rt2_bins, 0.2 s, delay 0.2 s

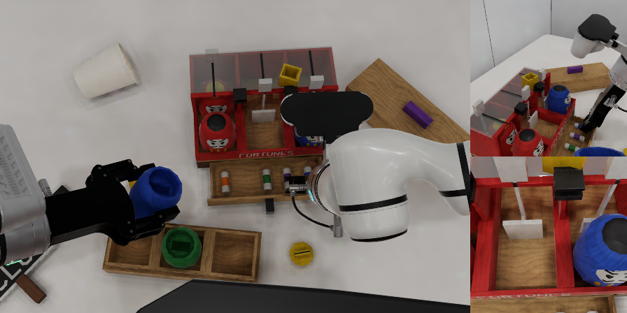R 339 -111 28, 35 -2 -94, -4 -100 1, 18. L 291 98 182, 34 -74 -57, -91 -42 0, 52. Camera 105 21 764, 36 -3 -93, -8 -100 0

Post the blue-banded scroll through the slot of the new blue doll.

0 128 128 128 128 128 128 255 128 128 128 128 128 128 213
